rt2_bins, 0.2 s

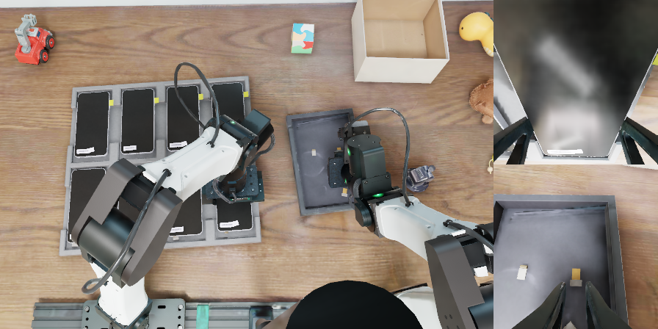R 336 -184 35, 69 7 -72, 10 -99 1, 19. L 238 57 25, -17 1 -99, 6 -100 -2, 76. Camera 18 15 885, 33 1 -94, 0 -100 -2

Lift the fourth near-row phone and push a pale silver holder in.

0 128 128 129 129 127 128 200 128 128 128 128 128 128 88
